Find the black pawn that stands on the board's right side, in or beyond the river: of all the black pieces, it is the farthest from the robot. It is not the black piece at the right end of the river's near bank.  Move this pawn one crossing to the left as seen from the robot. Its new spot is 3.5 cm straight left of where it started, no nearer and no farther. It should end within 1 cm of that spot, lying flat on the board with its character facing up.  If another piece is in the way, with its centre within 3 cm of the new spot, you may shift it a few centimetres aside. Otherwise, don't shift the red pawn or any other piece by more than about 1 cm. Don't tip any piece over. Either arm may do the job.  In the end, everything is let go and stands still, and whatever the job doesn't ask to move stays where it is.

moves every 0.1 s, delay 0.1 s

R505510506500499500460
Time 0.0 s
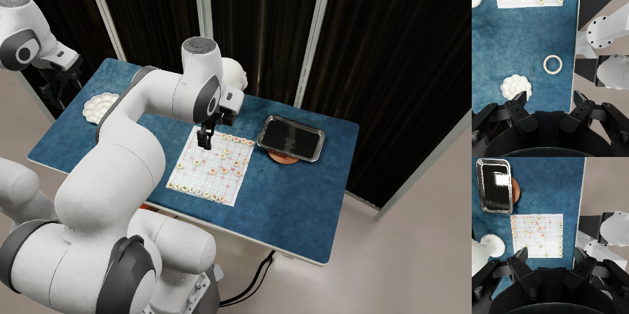C558 R480702397503600502468502405085e441621283 L364706437499600498466498406085e325621327

R509520512500497500460
R513531518499496500460
R514532519499496500461
R513527517500496500470
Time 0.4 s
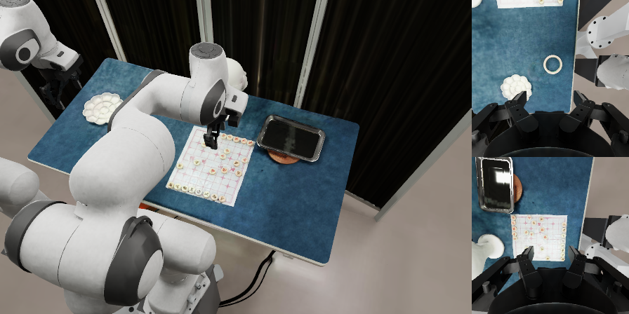C558 R483711402502600501473502404059e444618290 L364706437499600498466498406085e325621327

R513526515500496500480
R512528515500496500489
R511530516500496500500
R511531515500496501500
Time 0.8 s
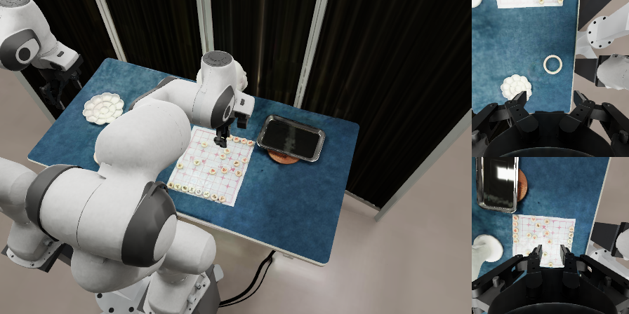C558 R488722408502600501478502402034e449614303 L364706437499600498466498406085e325621327

R511530514500496501500
R510529514500496500500
R508531514500496500500
R508532513500496500500
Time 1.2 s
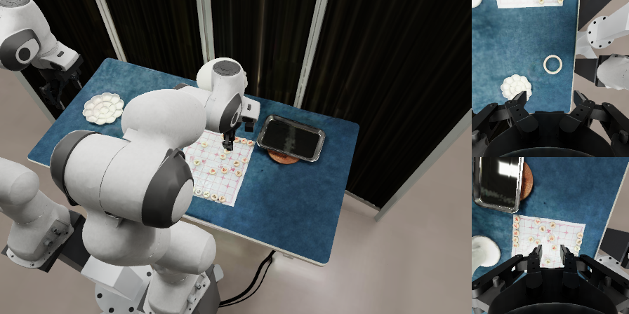C558 R492736414501600501485501401034e455613318 L364706437499600498466498406085e325621327

R509531511500497501500
R508532511500497501500
R506532510500496501500
R505533510500496500500
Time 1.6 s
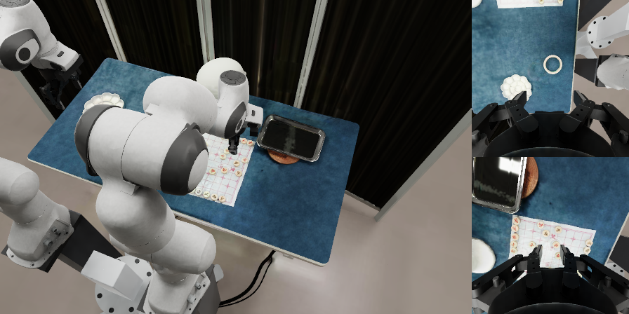C558 R495748417501600500489501401034e459614330 L364706437499600498466498406085e325621327

R505533508500496500500
R504529506500496500500
R503525504
R503519504500498500500
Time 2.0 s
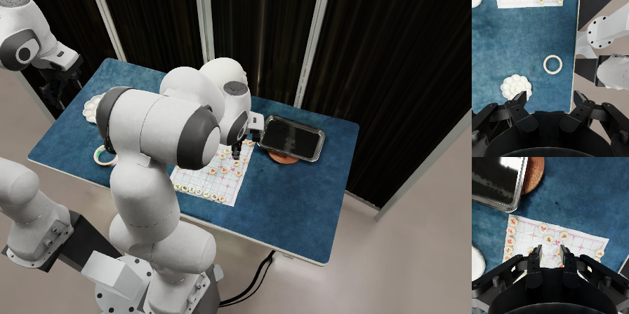C558 R497761419501600500495500400034e463618343 L364706437499600498466498406085e325621327

R502512503
R501510502
R500510501500499501500
R500511501
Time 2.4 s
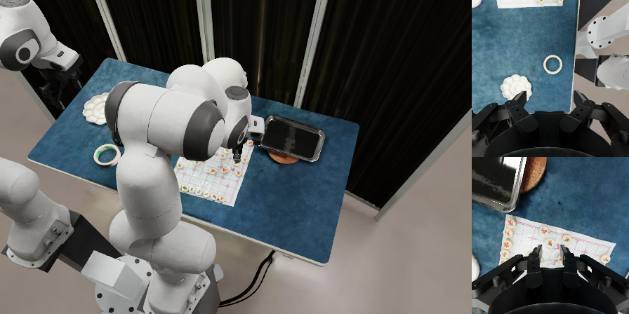C558 R497766420501600500496500400034e465620348 L364706437499600498466498406085e325621327

R501509502
R501508502500499500500
R500507501
R500509501500499500500
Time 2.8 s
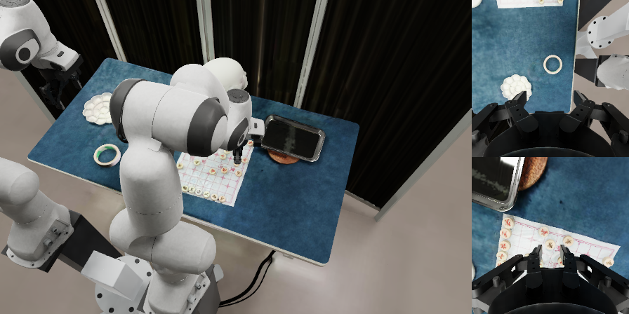C558 R497769420500600499498499400034e466621351 L364706437499600498466498406085e325621327

R501506501
R501503501
hold
hold
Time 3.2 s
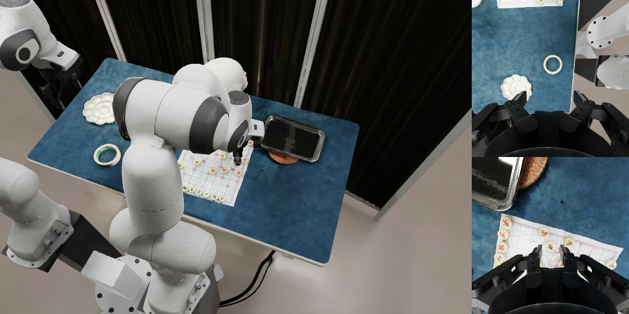C558 R498771420500600499498499400034e467622353 L364706437499600498466498406085e325621327

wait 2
R498507500
R497513501
R498517502
R500515502
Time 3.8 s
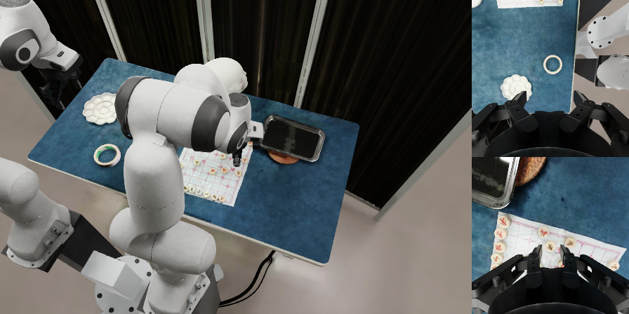C558 R497774420500600499498499400034e467623355 L364706437499600498466498406085e325621327

R501508501
R500505501
R500505501
R500504501500500500466
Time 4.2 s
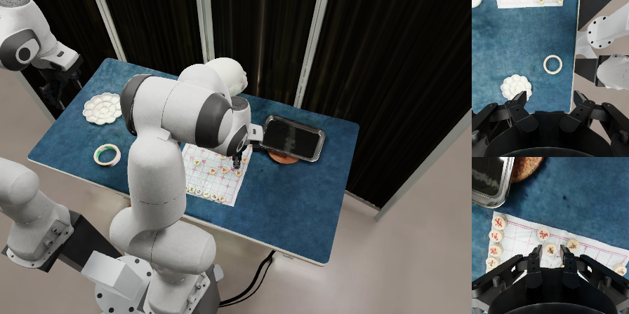C558 R497778421500600499498499400034e468625358 L364706437499600498466498406085e325621327

R501502501500500500466
R501499501501500500469
R500500500501500500478
R499500499500500500478
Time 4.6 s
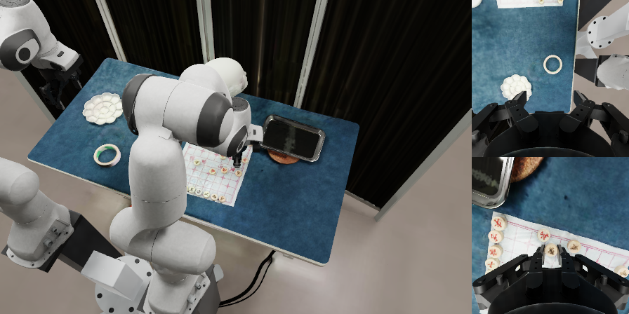C558 R497779421500600500498500400022e469626359 L364706437499600498466498406085e325621327

R499500499500500500478
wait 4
R500496500
R500492500
R499489501
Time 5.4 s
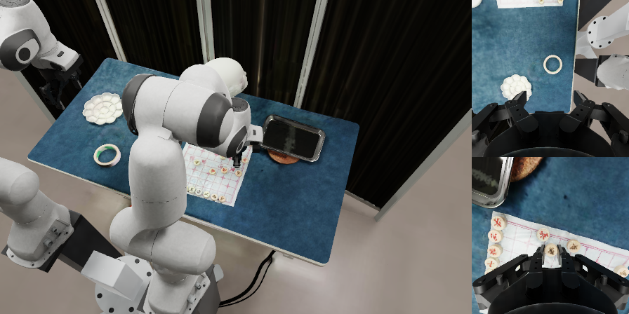C558 R497778421500600500498500400022e469625358 L364706437499600498466498406085e325621327

R498489500
R499495500
hold
hold
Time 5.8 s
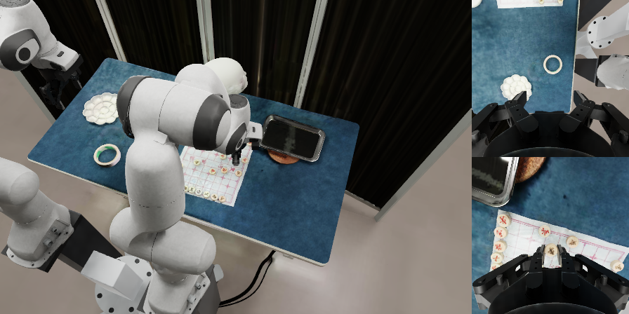C558 R496775421500600500498500400022e468624356 L364706437499600498466498406085e325621327

hold
hold
R496500502500507500490
R491499504500515500490
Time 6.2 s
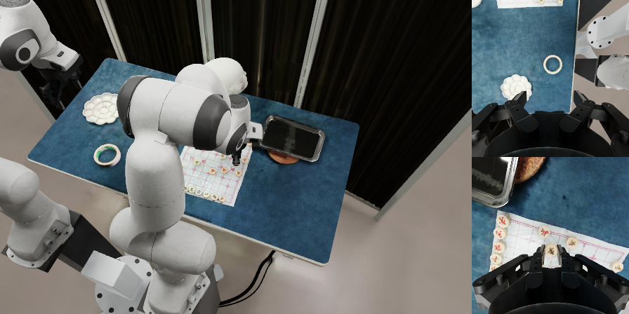C558 R496775421500600500496500400022e467624356 L364706437499600498466498406085e325621327

R488499505500517500490
R489499504500517500490
R492500503500517500490
R492500503500517500490
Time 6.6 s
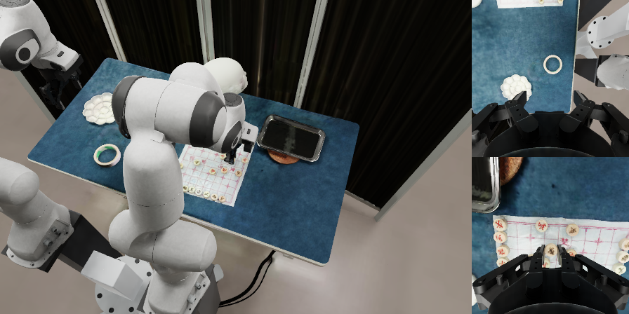C558 R492775423500600500472500404022e465624357 L364706437499600498466498406085e325621327

R493503503500515500490
R495506502500512500490
R497507502500511500490
R498504501500507500490
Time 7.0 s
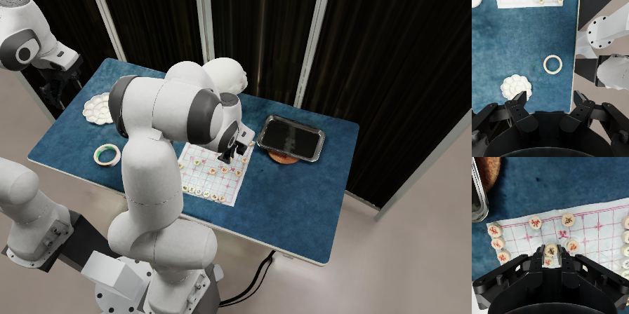C558 R490776423500600500452500412022e464624358 L364706437499600498466498406085e325621327

R498503501
R500504501
R500505501
R500505501
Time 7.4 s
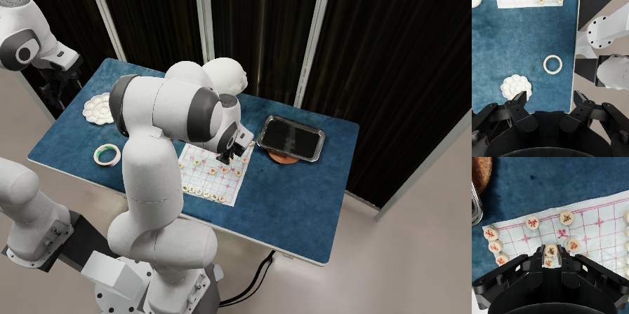C558 R489778423500600499449500414022e463625360 L364706437499600498466498406085e325621327

R499502501
hold
hold
hold
R500500501500500500515
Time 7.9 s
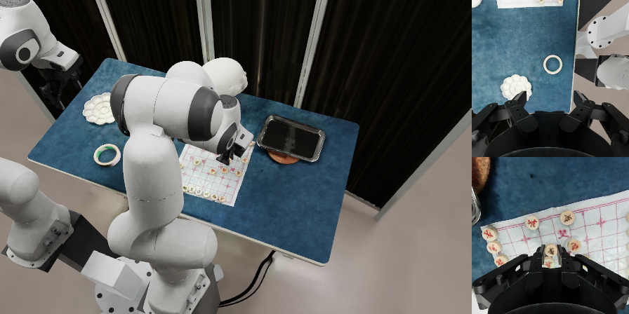C558 R489779424500600499449500414022e463626360 L364706437499600498466498406085e325621327

R500500500500500500515
R500500500500500500515
R500500500500500500514
R500500500500500500506
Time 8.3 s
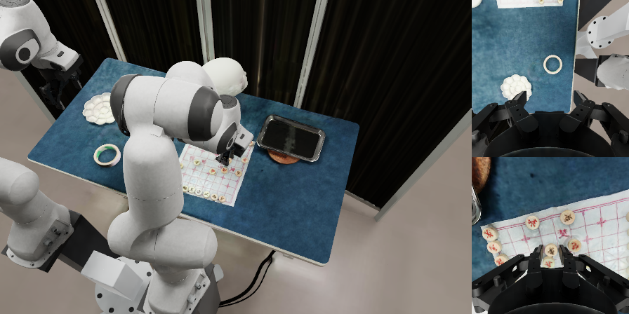C558 R489779424500600500449500414034e463626360 L364706437499600498466498406085e325621327

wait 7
R500493500
R500487500
R500472499
R500463498
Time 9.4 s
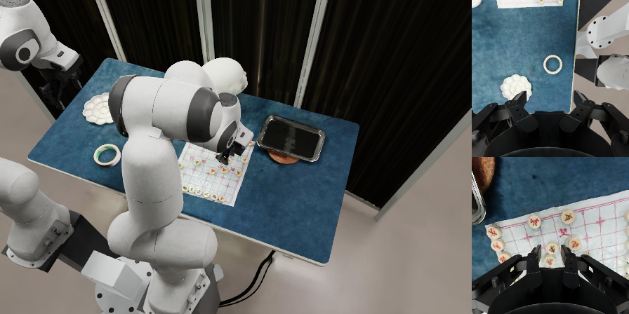C558 R489776424500600500449500414037e463624357 L364706437499600498466498406085e325621327

R500456498500500500540
R500457497499500500540
R500468497499500500540
R499478498499500500536
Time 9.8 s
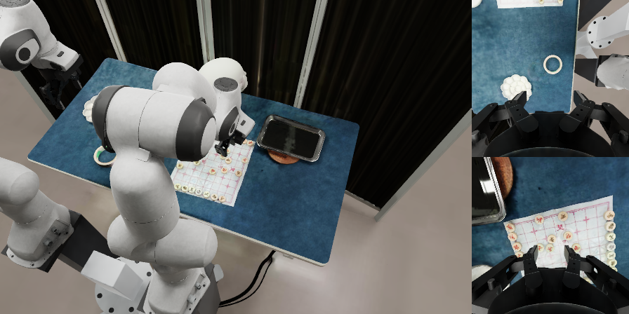C558 R489759424500600500449500414053e461618345 L364706437499600498466498406085e325621327

R500492499500500499528
R500498499500500499519
R500500499500500500510
hold
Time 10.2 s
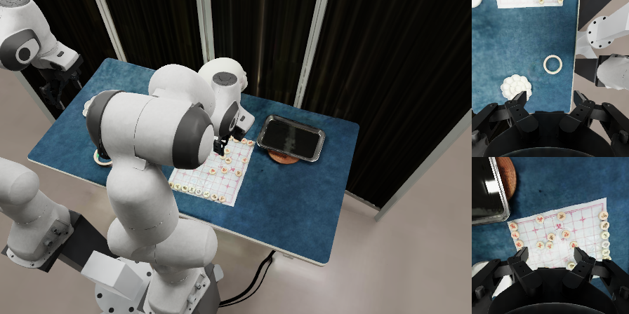C558 R489755424500600500449500414084e460616340 L364706437499600498466498406085e325621327

hold
hold
hold
hold
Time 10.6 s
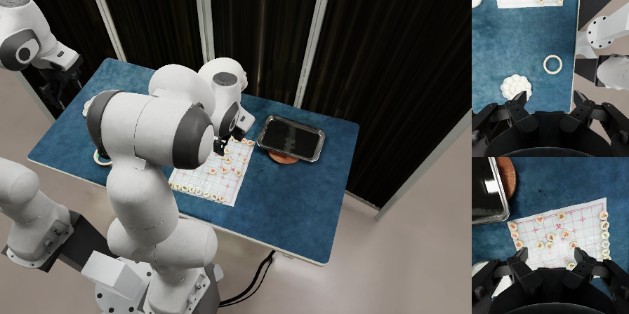C558 R489755424500600500449500414085e460616340 L364706437499600498466498406085e325621327

hold
hold
hold
hold
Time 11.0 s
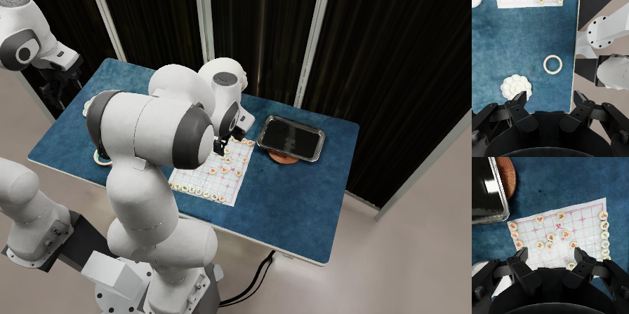C558 R489755424500600500449500414085e460616340 L364706437499600498466498406085e325621327

hold
hold
hold
hold
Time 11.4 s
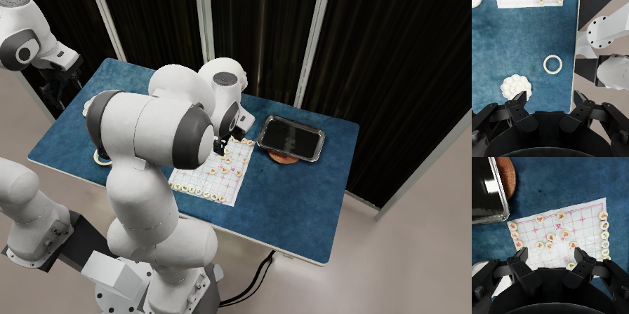C558 R489755424500600500449500414085e460616340 L364706437499600498466498406085e325621327

hold
hold
hold
hold
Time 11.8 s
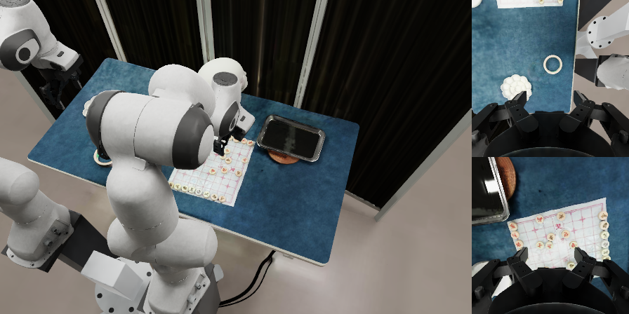C558 R489755424500600500449500414085e460616340 L364706437499600498466498406085e325621327

done
